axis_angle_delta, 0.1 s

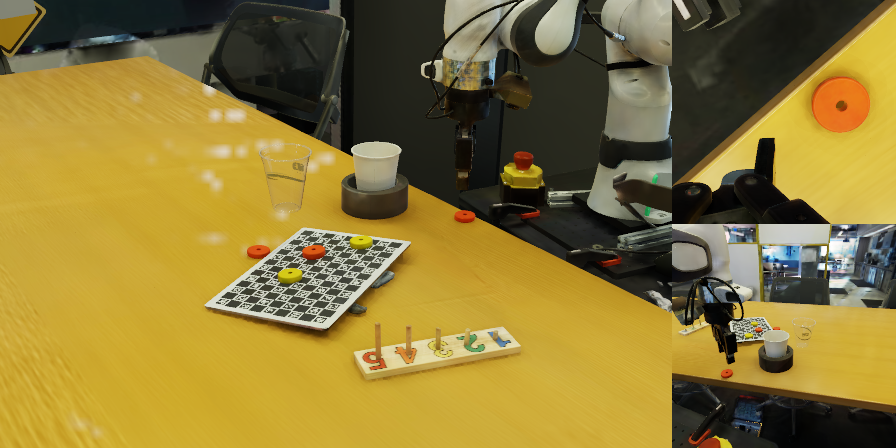R 322 -46 74, -1 0 -100, 52 86 -1, 68. Camera 1057 1198 614, -34 -85 -40, -93 37 0

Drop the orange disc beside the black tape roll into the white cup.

position: -0.2 0.8 -1.7; rotation: -0.16 -0.95 0.27 0.7; gripper: 6.8
